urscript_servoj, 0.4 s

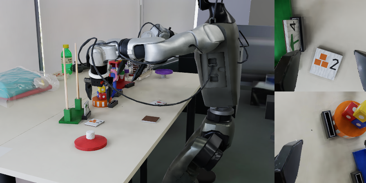R joints -69 -32 46 -12 36 70 25, 319 40 110, 32 58 -75, 95 -21 24, 66. L joints -66 69 -57 22 -13 19 -73, 335 237 75, 15 -24 -96, -98 -19 -10, 57. Camera -159 1178 400, 34 -90 -27, -93 -35 0
servoj([-1.2035, -0.5624, 0.8096, -0.2066, 0.6308, 1.2136, 0.4429]) # right
rq_move(54) # right
servoj([-1.1461, 1.2079, -0.9965, 0.3840, -0.2269, 0.3316, -1.2802]) # left
rq_move(81) # left

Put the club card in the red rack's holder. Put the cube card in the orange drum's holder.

servoj([-1.3175, -0.6807, 1.0352, -0.3424, 0.5613, 1.1153, 0.6224]) # right
rq_move(53) # right
servoj([-1.2520, 1.1068, -1.1554, 0.5375, 0.0211, 0.1531, -1.3860]) # left
rq_move(80) # left
